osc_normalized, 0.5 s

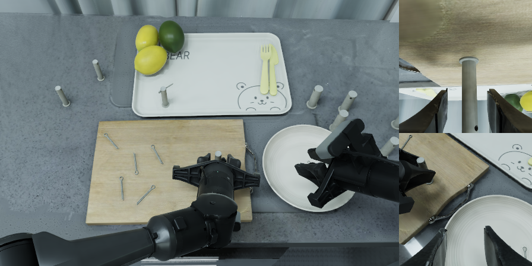R 288 -167 135, 50 55 -67, 75 -66 1, 31. L 323 -13 59, 76 -5 -65, 7 100 0, 31. Camera 5 11 705, 51 2 -86, 3 -100 -1

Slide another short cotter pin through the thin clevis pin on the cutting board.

[0.024, 0.001, -0.023, -0.068, 0.172, -0.011, 0.36, -0.274, 0.020, 0.238, 0.000, 0.000, 0.000, 0.36]
